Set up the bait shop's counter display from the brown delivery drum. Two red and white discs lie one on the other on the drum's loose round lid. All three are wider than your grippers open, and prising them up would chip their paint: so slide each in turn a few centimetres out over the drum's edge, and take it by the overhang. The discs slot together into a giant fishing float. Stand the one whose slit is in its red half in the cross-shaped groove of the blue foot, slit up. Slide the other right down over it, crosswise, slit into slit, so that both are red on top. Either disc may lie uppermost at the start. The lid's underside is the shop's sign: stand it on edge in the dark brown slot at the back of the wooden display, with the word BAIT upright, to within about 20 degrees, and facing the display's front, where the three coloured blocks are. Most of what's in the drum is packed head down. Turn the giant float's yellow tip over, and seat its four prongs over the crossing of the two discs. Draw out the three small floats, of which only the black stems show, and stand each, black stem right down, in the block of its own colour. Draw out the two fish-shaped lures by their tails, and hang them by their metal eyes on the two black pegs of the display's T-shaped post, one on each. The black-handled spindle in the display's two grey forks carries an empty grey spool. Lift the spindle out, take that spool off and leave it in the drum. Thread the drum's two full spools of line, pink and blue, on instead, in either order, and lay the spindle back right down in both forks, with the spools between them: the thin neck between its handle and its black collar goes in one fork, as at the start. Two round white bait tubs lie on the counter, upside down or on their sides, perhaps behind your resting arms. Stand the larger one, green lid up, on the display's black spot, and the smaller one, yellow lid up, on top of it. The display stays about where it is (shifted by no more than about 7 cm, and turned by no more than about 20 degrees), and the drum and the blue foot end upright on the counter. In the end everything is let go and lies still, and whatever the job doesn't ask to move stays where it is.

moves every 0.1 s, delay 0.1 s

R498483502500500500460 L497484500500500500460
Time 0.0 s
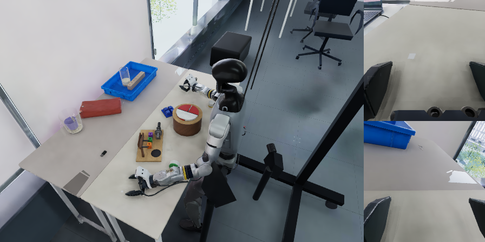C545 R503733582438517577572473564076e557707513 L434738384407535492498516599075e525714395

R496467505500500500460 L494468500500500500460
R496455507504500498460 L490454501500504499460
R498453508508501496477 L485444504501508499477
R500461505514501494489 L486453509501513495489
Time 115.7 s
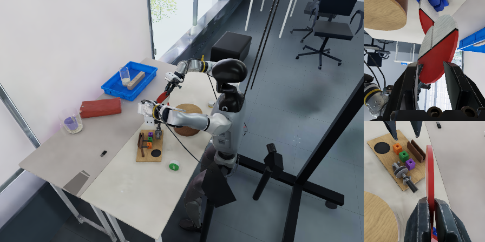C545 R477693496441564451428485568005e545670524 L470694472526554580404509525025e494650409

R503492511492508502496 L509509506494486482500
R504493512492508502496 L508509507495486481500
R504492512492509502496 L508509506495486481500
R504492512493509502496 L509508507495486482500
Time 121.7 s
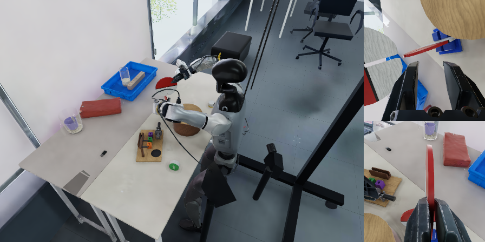C545 R485688514414545475473503596005e566670527 L483705487509559580487580442025e493652417

R498504501
R500501502
R500502501
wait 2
R499501501500501501496
R498501500499501502496
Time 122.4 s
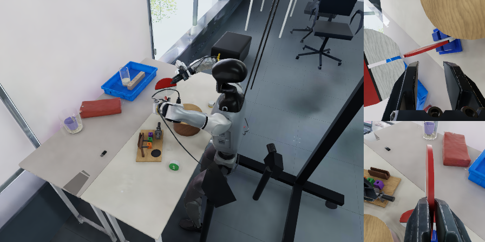C545 R484688515414545476474503597005e565671527 L483705487509559580487580442025e493652417

R498502500
hold
hold
hold
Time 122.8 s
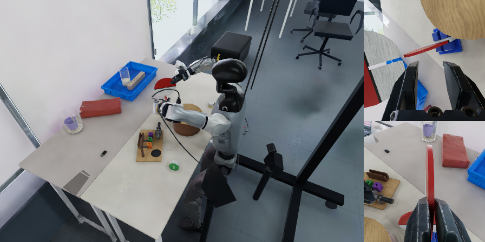C545 R483688515413544476475503597005e565671527 L483705487509559580487580442025e493652417

hold
hold
hold
hold
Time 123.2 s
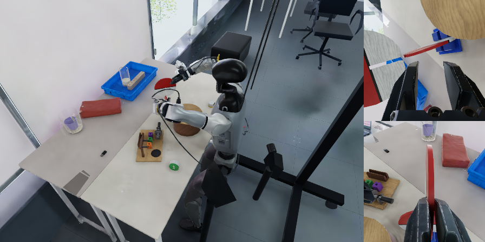C545 R483689515413544476475504597005e566671527 L483705487509559580487580442025e493652417

R501501499
R502503498
R502505498
R501505499
R500504500
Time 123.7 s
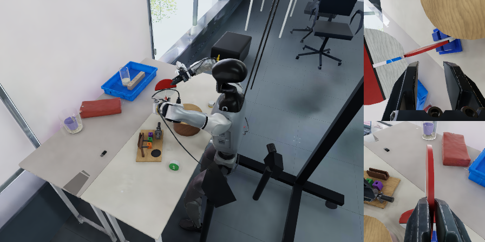C545 R484690514413544476475504597005e566672527 L483705487509559580487580442025e493652417

R500505500
R500507500
R500508500
R500506500
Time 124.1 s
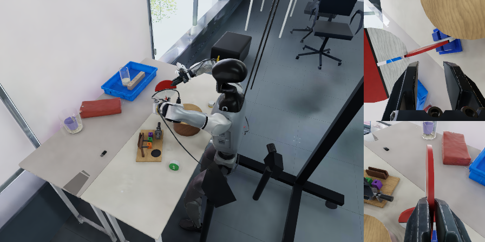C545 R484692515413543476475504597005e567673527 L483705487509559580487580442025e493652417

R500507500
R501508499
R501508500
R501508500
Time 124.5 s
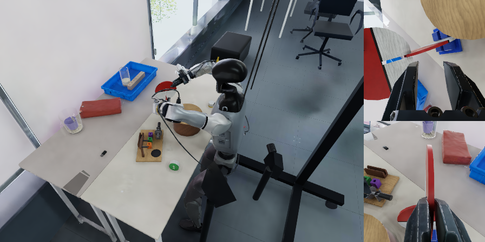C545 R484694515413543476475504597005e567674527 L483705487509559580487580442025e493652417

R500508499
R500509499
R500509499
R501509500
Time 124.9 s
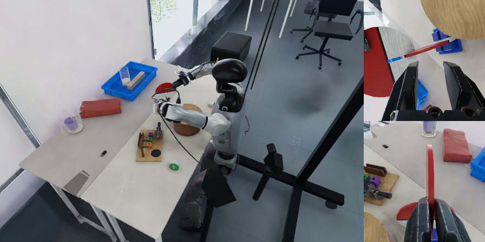C545 R484697515413543476475504597005e567675527 L483705487509559580487580442025e493652417

R501508500
R501508499
R500509499
R500509499
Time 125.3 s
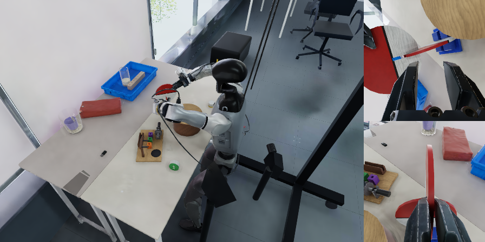C545 R484700514413543476475504597005e567676527 L483705487509559580487580442025e493652417

R500509500
R501510500
R501509500
R501506500
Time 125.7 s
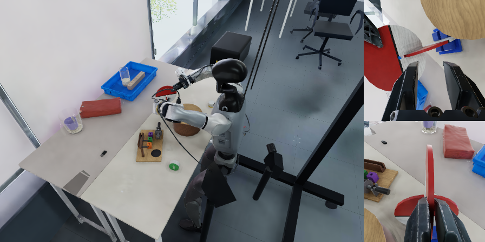C545 R484702515413543476475503597005e567677527 L483705487509559580487580442025e493652417

R500503500
R501502500
R501502499
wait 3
R499502499500500498496
R498503499
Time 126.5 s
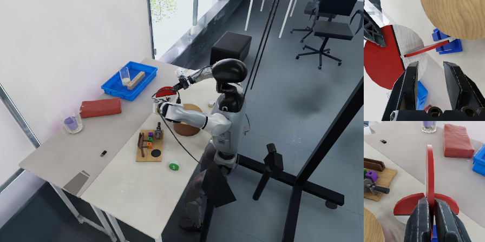C545 R484703514413543476475503597005e567678527 L483705487509559580487580442025e493652417

R498504500500500497496
R498505501
R499505500
R500505500
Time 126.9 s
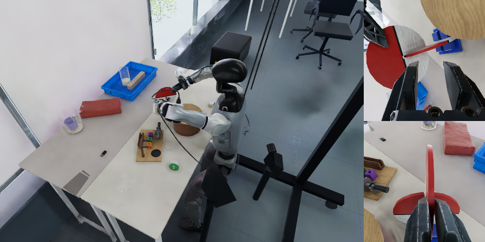C545 R484704515414545476475504597005e566678527 L483705487509559580487580442025e493652417

R500505500
R500506500
R500508500
R501509500
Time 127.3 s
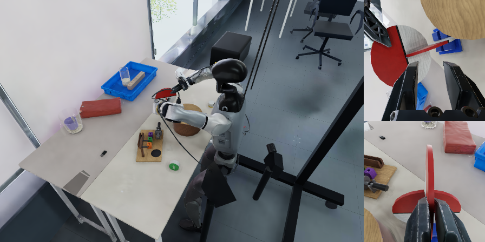C545 R483706515414545476475504597005e566679527 L483705487509559580487580442025e493652417

R501507500
R501509500
R502512499
R502514500
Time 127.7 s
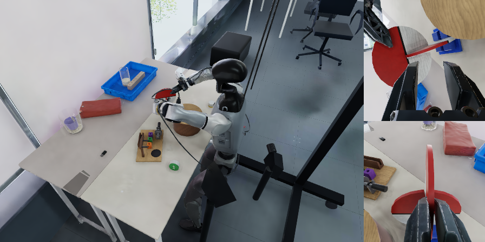C545 R483706514413542476475503597005e566680527 L483705487509559580487580442025e493652417

R500500500500500500496
hold
hold
hold
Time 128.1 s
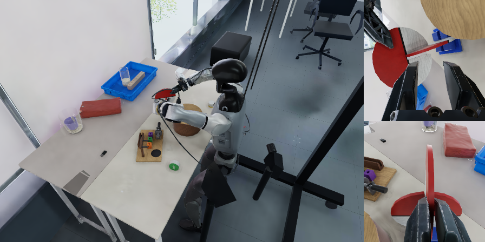C545 R483706514413542476474503597005e566680526 L483705487509559580487580442025e493652417

hold
hold
hold
hold
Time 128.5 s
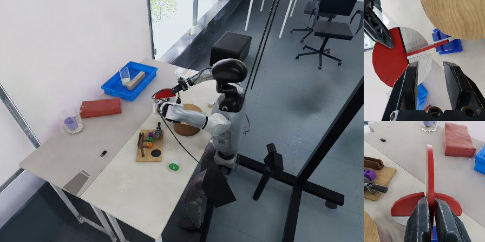C545 R483706514413542476475503597005e566680527 L483705487509559580487580442025e493652417

R500498500
R500494500
R500490500
R500487500
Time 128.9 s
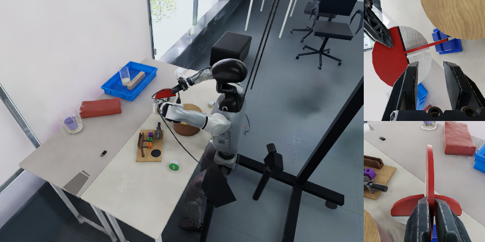C545 R484705515414545477475503597005e566679527 L483705487509559580487580442025e493652417

R501485499500500500496
R503484499500500499496
R502488499
R501491498500500500496
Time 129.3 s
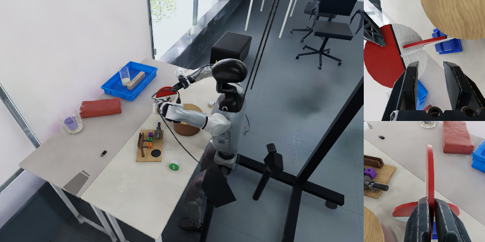C545 R485702515415548478476503597005e567676527 L483705487509559580487580442025e493652417

R499496498
R499499499
R498502499
R499504499
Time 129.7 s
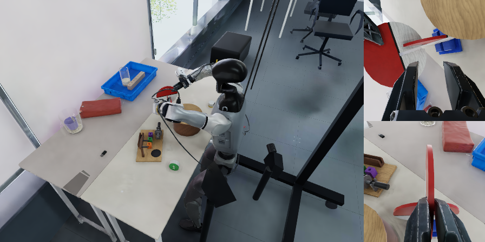C545 R485702515415548478476504597005e567676527 L483705487509559580487580442025e493652417

R498502499
hold
R498498499
R498497499
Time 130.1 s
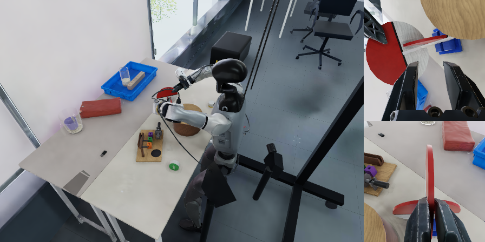C545 R485704515415548478476504597005e567677527 L483705487509559580487580442025e493652417

R498497499
R498497499
R498497499
R498497499
R499498499
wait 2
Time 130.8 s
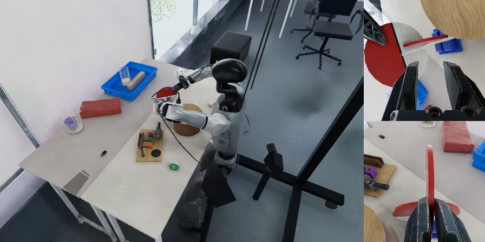C545 R485703515415547477476503597005e567677527 L483705487509559580487580442025e493652417

hold
R501500500
R502501501499500501496
R503501501499500502496
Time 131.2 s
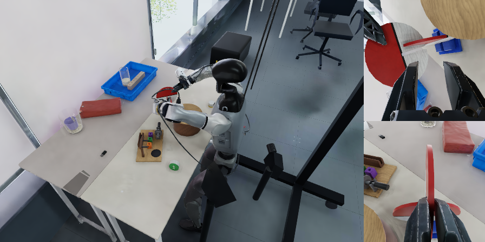C545 R485704515414546477476504597005e568677527 L483705487509559580487580442025e493652417

R504499502
R504499501500499502496
R504499501
R503499501500499503496
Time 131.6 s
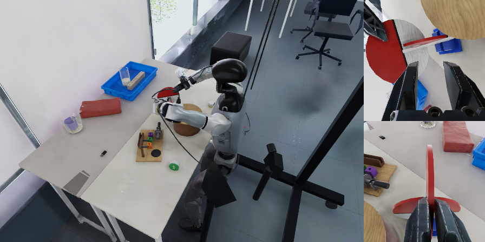C545 R486704515414545477476504597005e569677527 L483705487509559580487581442025e493652417

R503499501
R503499501500499503496
R504499501
R504499501
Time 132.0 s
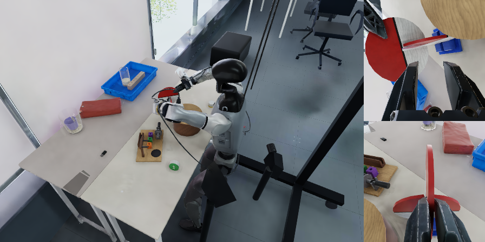C545 R488705516413542476475504597005e571677526 L483705487509559580487581442025e493652417

R504499501500499502496
R503499501
R503499501500499503496
R503500501
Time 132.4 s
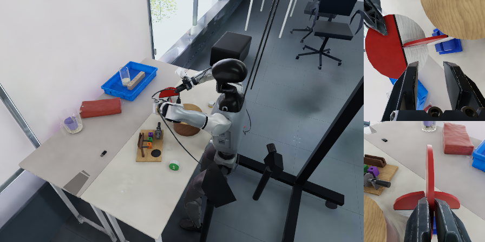C545 R489705516412541475475504597005e573677526 L483705487509559580487581442025e493652417

R503500501
R502502501
R501504501
R501507501
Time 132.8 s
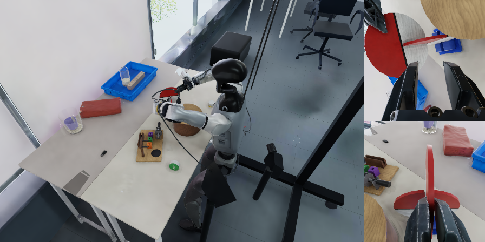C545 R489705516412539475474503597005e573677526 L483705487509559580487581442025e493652417

R501509501
R501510501
R501511500
R502512501
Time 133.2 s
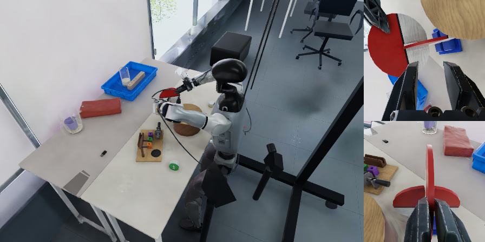C545 R489706516411537475474503596005e573679526 L483705487509559580487580442025e493652417

R502515501
R503517501500501497496
R504518501499501496496
R500500500500500500496
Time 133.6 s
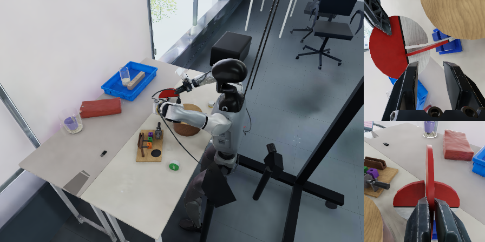C545 R488707515410534474473502596005e573680525 L483705487509559580487581442025e493652417

hold
hold
R500502501
R501502501
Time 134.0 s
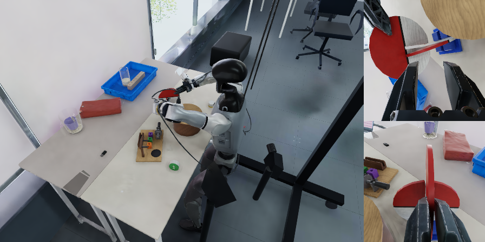C545 R488707516410534474473502596005e573680525 L483705487509559580487581442025e493652417

R501498500
R501493500
R500490500
R499487500
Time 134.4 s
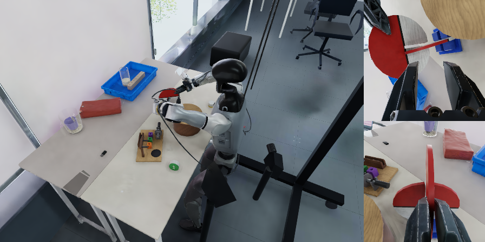C545 R488706516410536474473502596005e573679526 L483705487509559580487581442025e493652417

R495488499499501497496
R492489498500501494496
R490493498499501491496
R492499499499501488496
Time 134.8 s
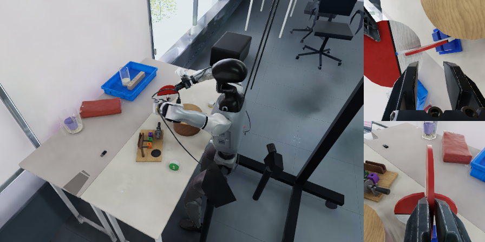C545 R486700515412540475473502596005e570677526 L483705487509559580487581442025e493652417

R494501500498502488496
R496503500498502490496
R499507500498501493496
R500510500499501496496
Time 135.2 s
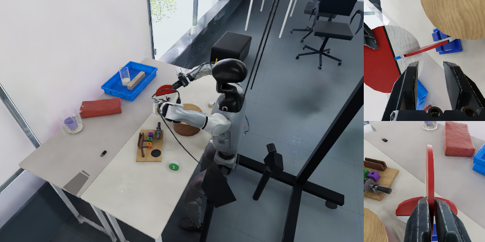C545 R484700515416549476475505597005e566676527 L483705487509559580487581442025e493652417

R501510500
R500508500
R500505501
hold
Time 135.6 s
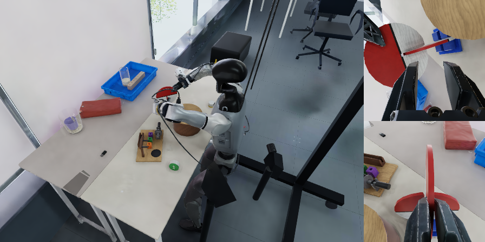C545 R484703515417550476476506597005e565676527 L483705487509559580487581442025e493652417

hold
hold
hold
R500502500500500501496
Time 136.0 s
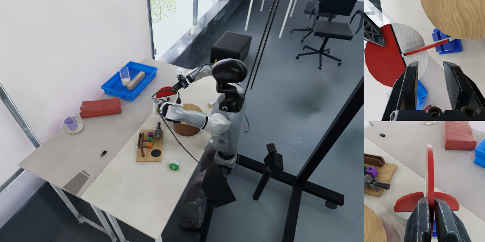C545 R484703515416550476476506597005e566677527 L483705487509559580487581442025e493652417

R501503500500500502496
R502503499
R502500498500499503496
R501499499501499503496
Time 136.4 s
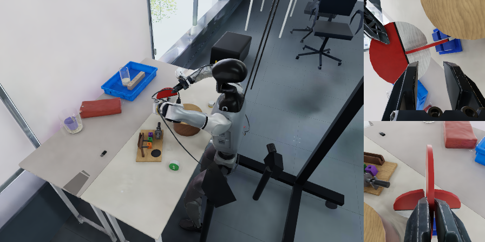C545 R485705515416549476476507597005e567677527 L483705487509559580487581442025e493652417

R500500500
R500501500
R500503500
R500505500
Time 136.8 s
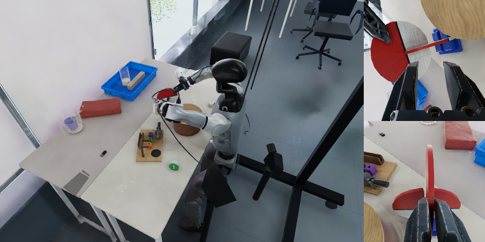C545 R485706515415547476476505597005e567678527 L483705487509559580487581442025e493652417

R500506499
R501508500
R501508500
R500507500
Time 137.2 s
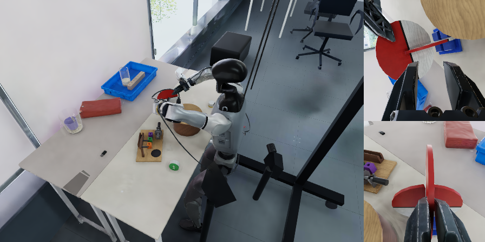C545 R486708515415547476476505597005e568679527 L483705487509559580487581442025e493652417

R500507500
R500508500
R500508500
R500507500
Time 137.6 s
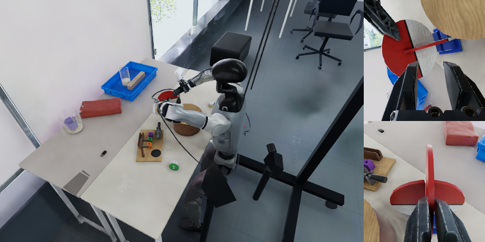C545 R486711515415547476476505597005e568681526 L483705487509559580487581442025e493652417

R501508500
R501508500
R500508499
R500508500
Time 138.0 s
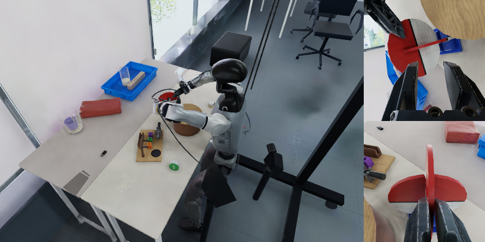C545 R486714515415547476476505597005e568682526 L483705487509559580487581442025e493652417

R501507499
R501508500
R501508499
R500508499
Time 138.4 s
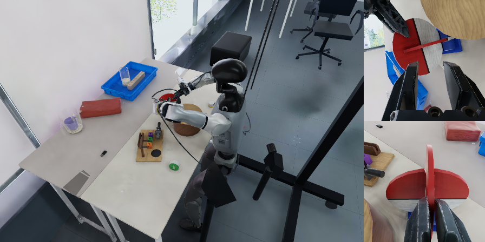C545 R486716515415547476476505597005e568684526 L483705487509559580487581442025e493652417

R500507499
R501507500
R501507500
R501507500
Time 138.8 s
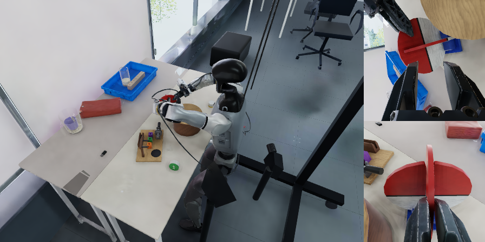C545 R486718515415547476475505597005e568685525 L483705487509559580487581442025e493652417

R501507499
R501506499
R501507499
R501507499
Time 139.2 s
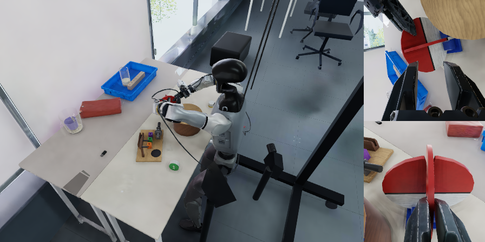C545 R486720515415547476475504597005e568686525 L483705487509559580487581442025e493652417

R501505499
R501505499
R501505499
R501504499
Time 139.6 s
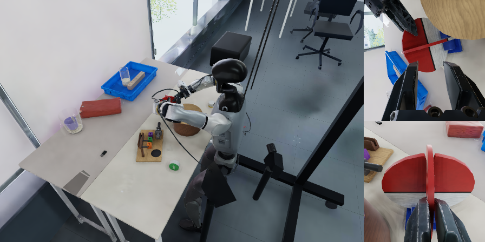C545 R486720515415546476475504597005e568686525 L483705487509559580487581442025e493652417

R500500500500500500496
hold
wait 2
R500501500500500500522 L498501500498496498500
R500501500500500500522 L495502499495493496500
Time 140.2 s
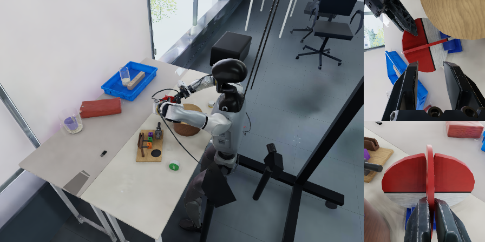C545 R486720515414546476475504597017e568686525 L483706487508560579489580441025e493652417

R500500500500500500516 L495503499494491494500
L495502499494490493500
R507497501 L495501498494490493500
R514493503 L496501498494491493500
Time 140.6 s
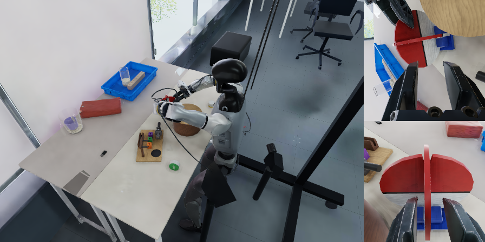C545 R486721516415546477475504597026e570685525 L481707486504565576501576435025e493651417

R523486505 L497502497493491493500
R526479506 L498502497493491493500
R526480501505497507500 L499502496493491492500
R522481496511494512500 L499503496494492492500e499502497
